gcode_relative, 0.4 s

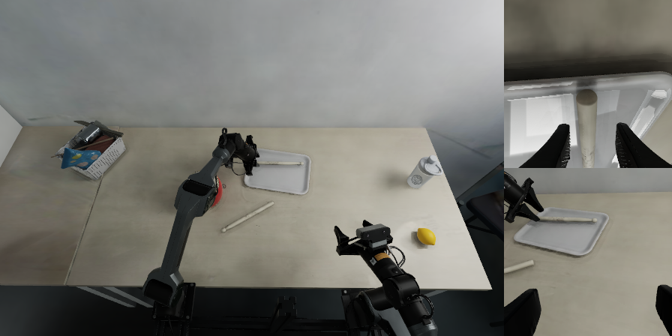R 191 -243 193, 85 28 -44, 27 -96 -8, 91. L 536 55 37, 25 -41 -88, 96 3 26, 35. Camera -144 35 1022, 55 3 -84, 4 -100 -1

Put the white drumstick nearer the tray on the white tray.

T1 G91 G1 X20.7 Y64.1 Z-20.2 A-14.0 B17.0 C21.0 S79.7
T2 G91 G1 X-12.1 Y29.3 Z72.5 A0.1 B-4.4 C0.7 S36.3
